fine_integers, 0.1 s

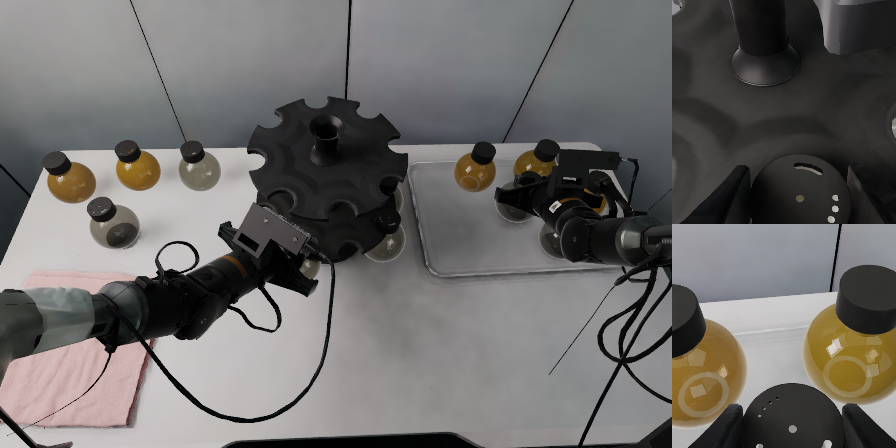R 462 -356 107, 85 -9 -52, -10 -100 1, 41. L 336 60 130, 68 -50 -54, -60 -80 -2, 41. Camera 1 16 687, 55 -3 -84, -3 -100 2
46211,-35633,10744,26875,-1277,15160,4103,33578,5964,12961,23869,-8172,13216,4121

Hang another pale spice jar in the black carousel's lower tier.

45646,-34964,13988,26901,-1062,15308,3505,33169,5202,12856,23741,-8400,13126,3556
